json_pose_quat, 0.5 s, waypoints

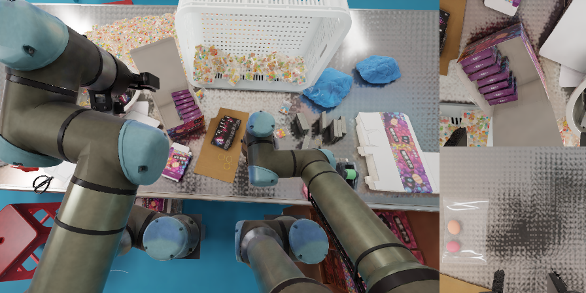R 292 -61 61, 0 0 -100, -99 -10 0, 36. L 372 269 417, 46 1 -89, -2 100 0, 88. Camera 34 38 852, 37 2 -93, 1 -100 -2
{"right": {"position": [0.292, -0.061, 0.061], "rotation": [0.000, -0.742, 0.671, 0.001], "gripper": 0.036}, "left": {"position": [0.372, 0.269, 0.417], "rotation": [0.236, -0.008, 0.972, 0.001], "gripper": 0.088}}

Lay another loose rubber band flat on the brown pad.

{"right": {"position": [0.241, -0.249, 0.062], "rotation": [0.002, -0.767, 0.641, -0.004], "gripper": 0.037}}
